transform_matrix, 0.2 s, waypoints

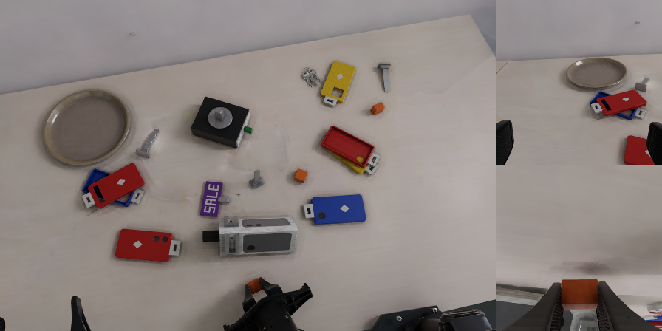R 156 -11 27, 63 15 -76, -23 97 0, 23. L 179 316 192, 97 8 -23, 5 -99 -10, 100. Camera 116 11 764, 37 -8 -92, -21 -98 0
right matrix: -0.740 -0.226 0.633 0.156 -0.171 0.974 0.148 -0.011 -0.650 0.001 -0.760 0.027; gripper: 0.023
left matrix: 0.235 0.055 0.970 0.179 -0.088 -0.993 0.077 0.316 0.968 -0.104 -0.229 0.192; gripper: 0.100

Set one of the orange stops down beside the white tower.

right matrix: -0.743 -0.236 0.627 0.154 -0.183 0.972 0.149 -0.013 -0.644 -0.004 -0.765 0.015; gripper: 0.000
left matrix: 0.235 0.055 0.971 0.179 -0.087 -0.993 0.077 0.316 0.968 -0.103 -0.228 0.192
